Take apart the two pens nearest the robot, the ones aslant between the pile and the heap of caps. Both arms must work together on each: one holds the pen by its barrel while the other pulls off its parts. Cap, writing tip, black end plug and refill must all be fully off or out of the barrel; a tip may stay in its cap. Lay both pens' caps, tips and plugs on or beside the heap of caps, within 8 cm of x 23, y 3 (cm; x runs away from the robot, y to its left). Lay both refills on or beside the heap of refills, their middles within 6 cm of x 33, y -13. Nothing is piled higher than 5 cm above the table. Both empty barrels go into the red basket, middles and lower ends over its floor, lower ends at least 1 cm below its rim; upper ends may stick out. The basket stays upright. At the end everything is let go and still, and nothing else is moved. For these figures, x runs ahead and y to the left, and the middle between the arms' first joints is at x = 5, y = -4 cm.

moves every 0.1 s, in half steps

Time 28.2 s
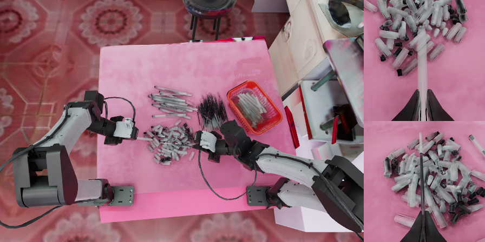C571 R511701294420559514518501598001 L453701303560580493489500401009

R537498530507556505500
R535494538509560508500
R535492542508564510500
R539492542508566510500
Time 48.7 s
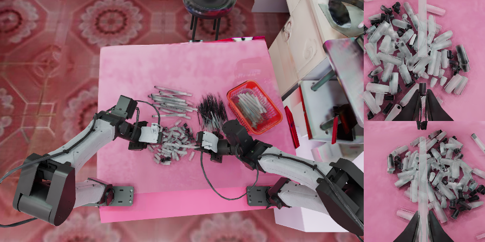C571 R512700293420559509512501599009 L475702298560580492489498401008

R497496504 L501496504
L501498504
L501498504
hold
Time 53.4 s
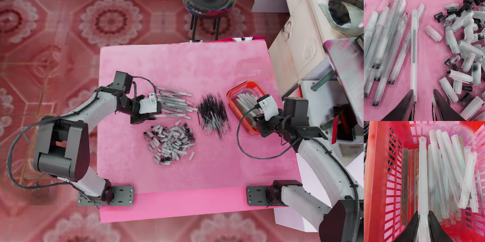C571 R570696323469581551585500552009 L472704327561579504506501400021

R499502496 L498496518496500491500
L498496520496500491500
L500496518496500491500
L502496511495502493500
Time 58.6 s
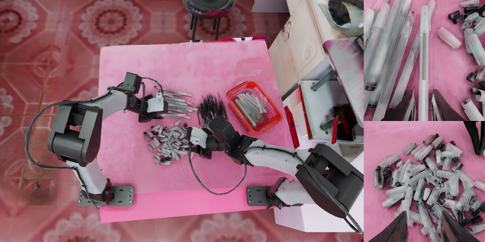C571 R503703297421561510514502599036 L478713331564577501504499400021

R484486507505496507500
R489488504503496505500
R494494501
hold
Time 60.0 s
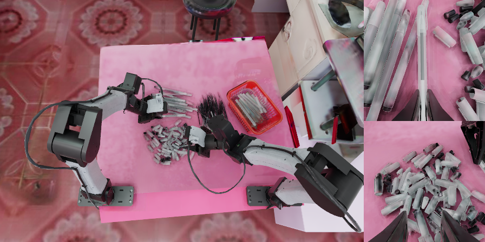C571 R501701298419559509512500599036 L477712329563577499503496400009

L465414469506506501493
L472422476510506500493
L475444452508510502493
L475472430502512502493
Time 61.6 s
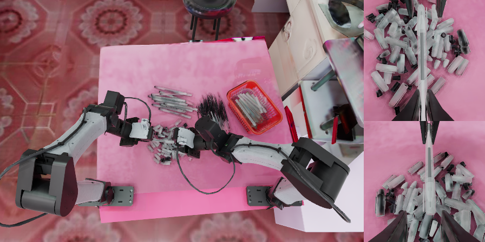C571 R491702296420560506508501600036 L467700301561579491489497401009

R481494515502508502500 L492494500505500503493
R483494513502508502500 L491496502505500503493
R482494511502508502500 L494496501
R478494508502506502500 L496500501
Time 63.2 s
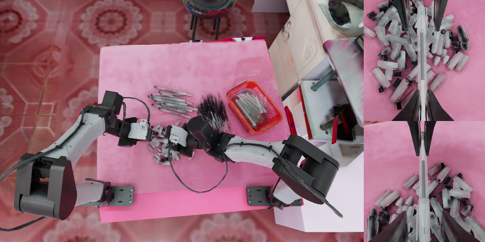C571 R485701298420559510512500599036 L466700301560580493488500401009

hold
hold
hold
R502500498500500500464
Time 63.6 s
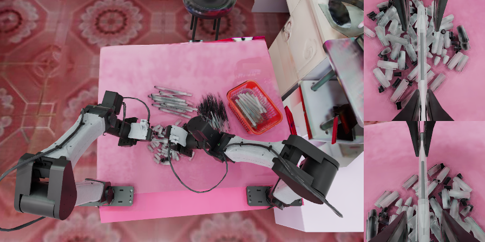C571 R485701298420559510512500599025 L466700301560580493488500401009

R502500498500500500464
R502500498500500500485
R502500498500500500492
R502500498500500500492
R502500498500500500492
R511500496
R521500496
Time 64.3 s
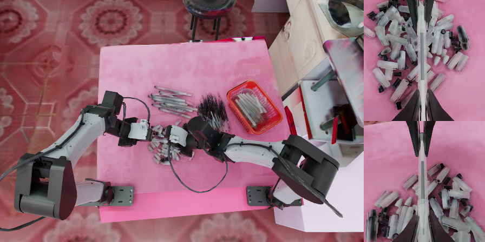C571 R485701298420559510512500599010 L466700301560580493488500401009

R532500494
R540500494
R549502489
R559508489497498495492 L495504505
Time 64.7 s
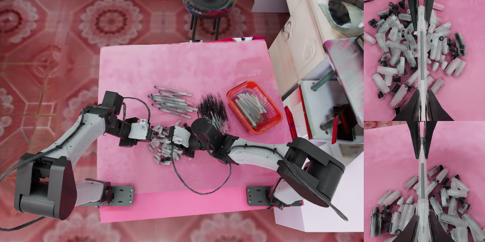C571 R487699298418556511513498599010 L468698301564577491488499401009

R566518487495498493492 L491506504502500509493
R566530485494498491492 L485510505502498511493
R550524485495496493492 L491506504501498506493
R529514485498494498492
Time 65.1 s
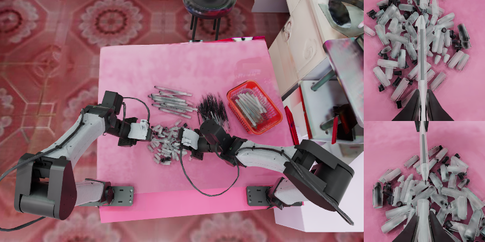C571 R496703296420559511514501599010 L465700302559580493488500401009

R521508488 L504496499
R516506489 L504496499
R514504493504496503492 L504496499
R511504494503496505492 L504496499
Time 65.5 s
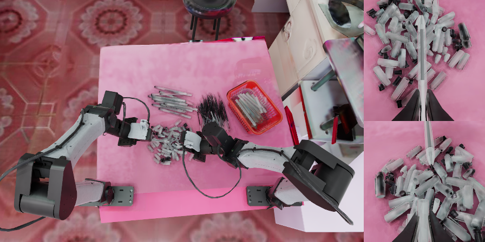C571 R498706295421560510514501599010 L465700302559581493488500401009

R509506494503496505492 L504496499
R507504495 L504496499
R505502497 L504496499
R504502499 L504496499
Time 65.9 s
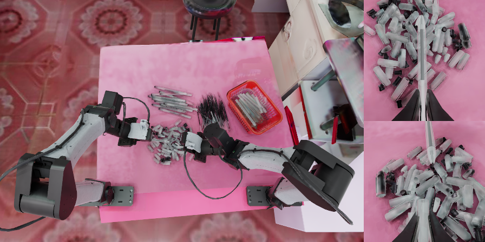C571 R498706295420559511514500599010 L465700302559580493488500401009

R507504497 L504496499
R507506497 L504498499
R507506497
R507506497
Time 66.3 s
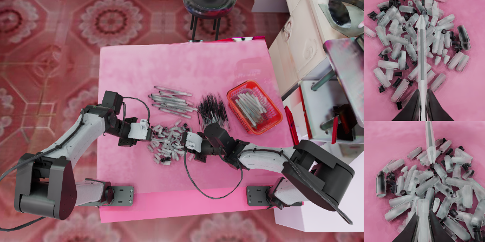C571 R498706295419558510513500599010 L466700301560580493488500401009

R505506497
R503504496
hold
hold
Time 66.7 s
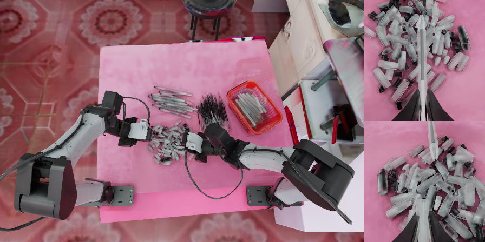C571 R499706294419558509512500599010 L466700301560580493489500401009

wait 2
R502502500500500498516
R502502500500500498516
R502502500498500498513
hold
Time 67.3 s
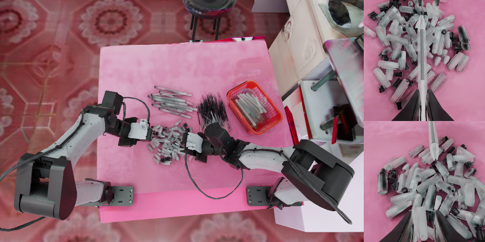C571 R499706294419559509512500599024 L466700301560580493489500401009

hold
hold
R480486506
R463472513
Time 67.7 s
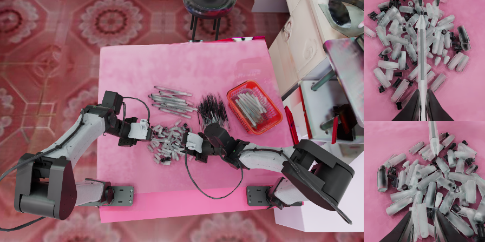C571 R499706294420560509512501599024 L466700301560580493489500401009

R445458520
R440456523
R449474512
R460492506
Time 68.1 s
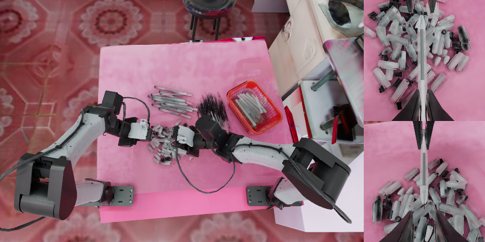C571 R490699298419557509510499600024 L466700301560580493489500401009

R465504503497504495500
R465504503
R471498504
R480494506
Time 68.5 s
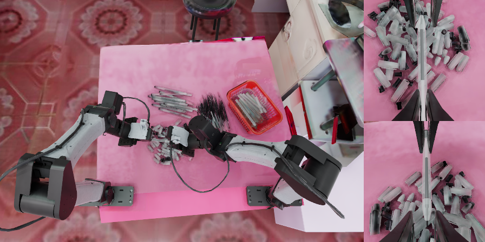C571 R487701298420559507509500600024 L466700301560580493489500401009

R487492506502506502476
R489494506500506500476
R489494504500504502492
R489494502
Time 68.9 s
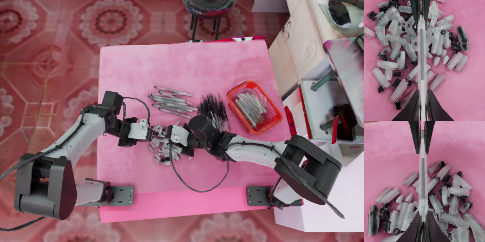C571 R486701298420560509511501599005 L466700301560580493489499401009

R489494502
R489494502
R500492500
R513490498
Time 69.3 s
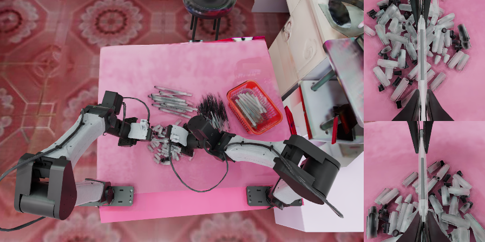C571 R486701299421560509512501599005 L466700301559580493489500401009

R523490496
R531490496
R546490493
R557492489
R556508497 L494504501
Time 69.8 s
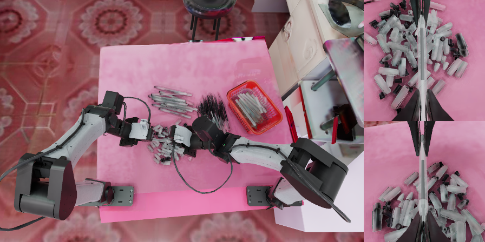C571 R489698298418557510512500599005 L468698301564576492488500401009

R550524504 L487508502500498510493
R544538507497498493496 L481512502499498514493
R541546508498500491496 L480512500499498514493
R533542511498500491496 L484508497498500510493
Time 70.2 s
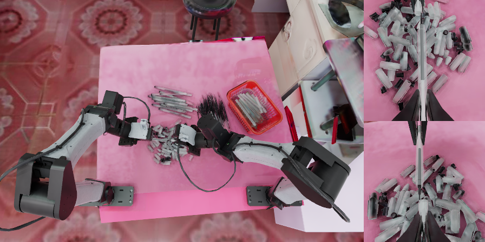C571 R493701300419558510513501599005 L466700302559580494489500401009

R521534508 L497500495
R517526507 L505494495
R515522509 L509494498499502494493
R513518509 L510494502501502494493
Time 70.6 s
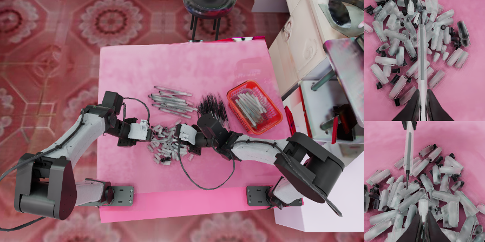C571 R494705301421560510513502599005 L465701301558581493489499401009

R511512506 L510494502501500494493
R509506504504496503496 L510494502501500494493
R508502502504496503496 L508494502501500494493
R510502500 L508494502
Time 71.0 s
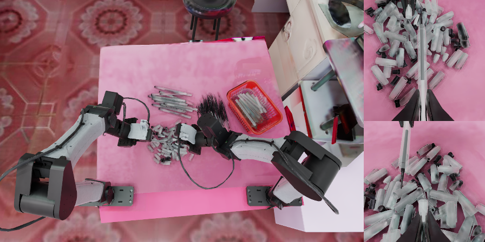C571 R494706302420560510513501599005 L465700301559581492489499401009

R510504500 L505496503
R513504498 L504496503
R511506498 L502498502
R509506496
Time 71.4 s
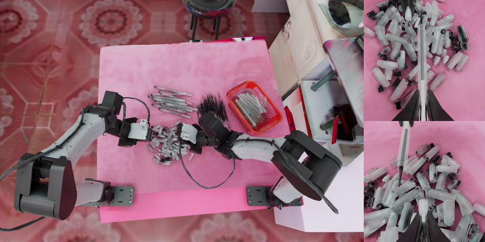C571 R494706302420559510512500599005 L466700301560580493489499401009

R505504495
R503502496
hold
hold
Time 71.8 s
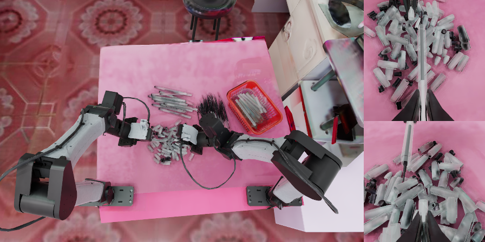C571 R495707301420559509511500599005 L466700301560580493489500401009

hold
hold
R500498502500500500520
R500498502500500500520
R500498500500500500515
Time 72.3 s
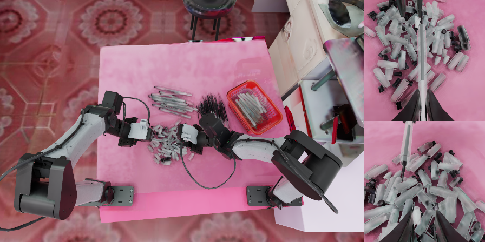C571 R495707302420559509511500599023 L466700301560580493489500401009

hold
hold
hold
R488480487
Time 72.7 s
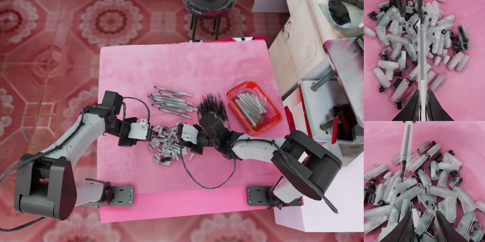C571 R495707302420559509511500599023 L466700301560580493489500401009

R476462475
R470456476
R467456483
R472468498500506502500
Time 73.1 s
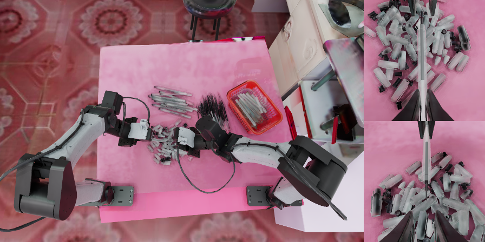C571 R491702297419559507508500600024 L466700301560580493489500401009

R480480506500508500500
R480486506500508500500
R476486507500508500500
R474488507500506500500
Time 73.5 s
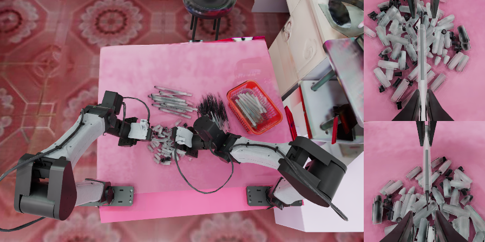C571 R489701297419558508509500600024 L466700301560580493489500401009

R474492509500506498500
R480500508498506498500
R487506506499506496500
R491506504499506496500
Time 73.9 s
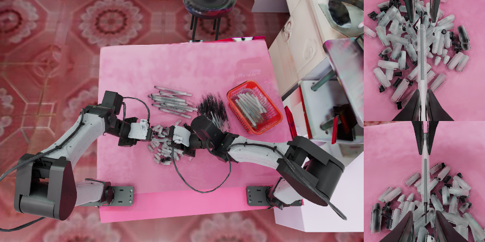C571 R487700298419558508510500600024 L466700301560580493489500401009

R491504504498506498495
R491502504498506498495
R491504504498506498495
R493502505498504498495
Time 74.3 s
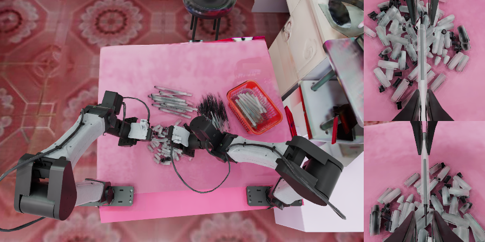C571 R487700298419558509511500599018 L466700301560580493489500401009

R495500503500502498495
R500500502500502498495
R500502500500500500495
R500502498500500500495
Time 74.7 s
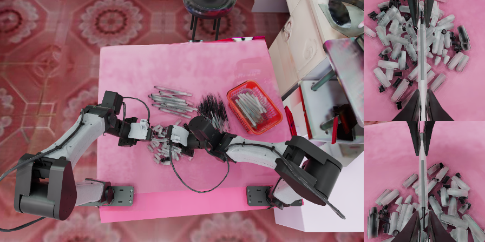C571 R486700299420559510512500599010 L466700301560580493489500401009

R500500498500500500495
R500500498500500500495
R500500498500500500495
hold
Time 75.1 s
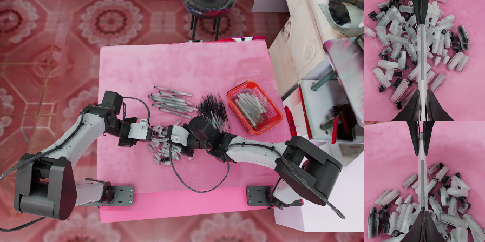C571 R486700299420559510512500599001 L466700301560580493489500401009

hold
hold
R500500498500498500509
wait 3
R519500498 L489500502
R538498495 L477502504
R556498493 L467502504
R567498489 L462502507
R565498489 L464502507
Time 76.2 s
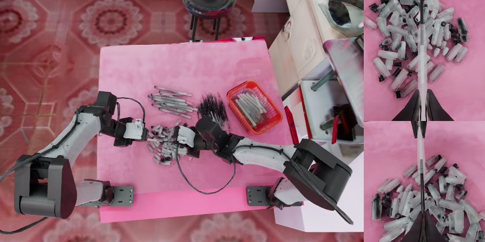C571 R493700298420559511513500599001 L461700302560580494491500400009

R557498489 L470502506
R547498489 L475502505
R533498490 L483502505
R529498489 L485502503
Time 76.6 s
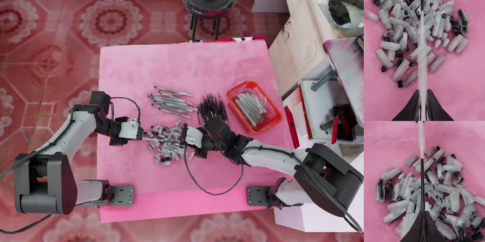C571 R499700297420559510513500599001 L458700302560580495490501400009

R528498491 L487502502
R530498492 L485502503
R530496494 L485502503
R528496493 L485502503
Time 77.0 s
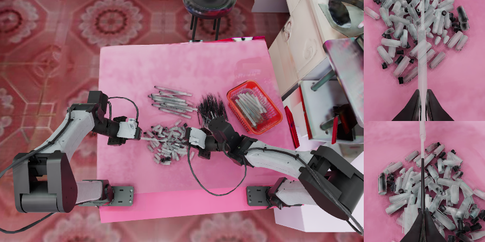C571 R502700297420559510513501599001 L456700303560580495490501401009

R528496493 L485504501
R522496492 L488504500
R516498493 L490504500
R511496494 L494504499
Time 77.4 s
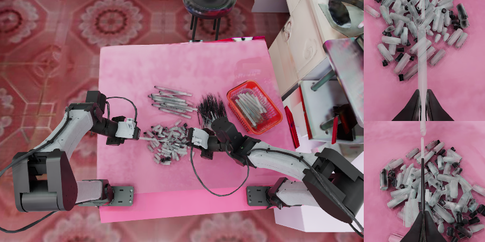C571 R504700296420559510512500599001 L455700303560580495490501401009

R511496496 L494504499
R511496496 L494504501
R511496498 L494502499
R507496497 L496502499
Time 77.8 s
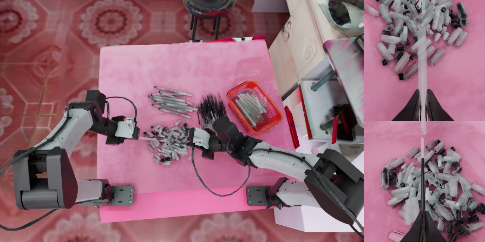C571 R505700296420559509512500599001 L455700303560580494489501401009

R503498496
hold
hold
hold
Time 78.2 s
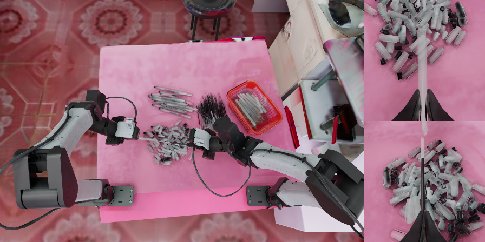C571 R505699296419559509511500599001 L455700303560580493489500401009

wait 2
R517502507502518502500
R532504512502534502500
R545504521503548505500
R542496535507556507500
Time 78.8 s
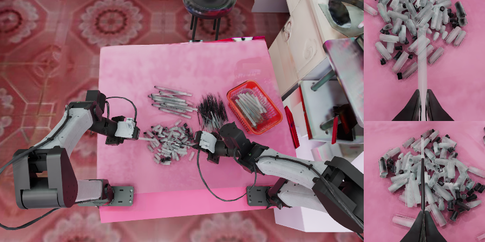C571 R511702295422560518523501597001 L455700303560580493489500401009

R540492543510560510500
R540490543510562510500
R542488545510564510500
R544486547510566510500
